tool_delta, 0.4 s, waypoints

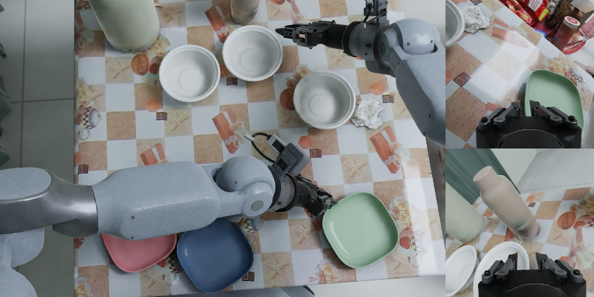R 136 987 520, -68 59 43, 73 48 49, 31. L 228 1016 144, 66 75 2, 51 -43 -74, 17. Camera 1062, 0 97 24, 100 0 0

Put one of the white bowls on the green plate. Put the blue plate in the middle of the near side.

R500500500500500500501 L489487443496503505506
